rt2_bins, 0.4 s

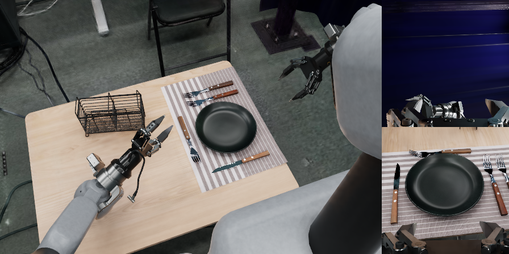R 508 -302 169, 6 64 -77, 100 -9 1, 87. L 488 93 212, 38 -87 30, -16 26 95, 87. Camera -46 204 1036, 51 -17 -84, -33 -94 -1

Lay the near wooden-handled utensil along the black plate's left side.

0 128 128 128 128 128 128 0 126 130 127 142 115 128 0
